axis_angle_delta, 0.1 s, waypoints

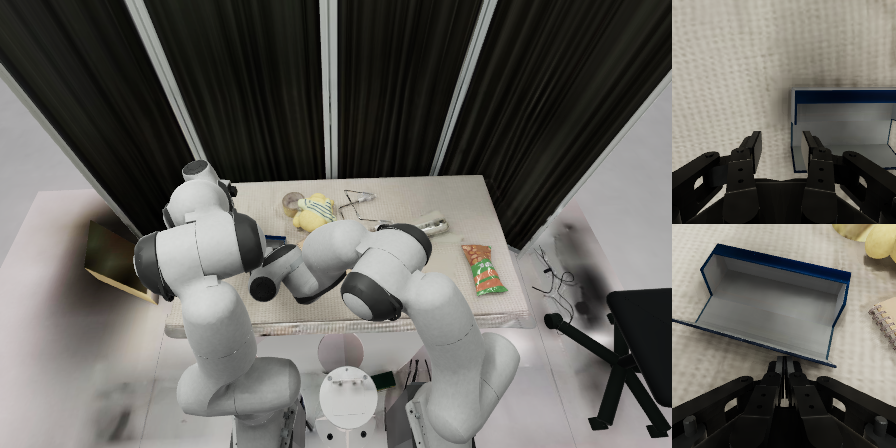R 442 273 32, 61 12 -79, 20 -98 0, 1. L 536 405 109, 0 -6 -100, -9 -99 6, 37. Camera -160 47 1185, 56 0 -83, -1 -100 0

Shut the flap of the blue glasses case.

right position: 1.9 -0.2 2.1; rotation: 0.34 -0.94 0.05 0.2; gripper: 0.0
left position: -1.0 3.1 3.7; rotation: -0.99 0.13 0.00 5.7; gripper: 5.1
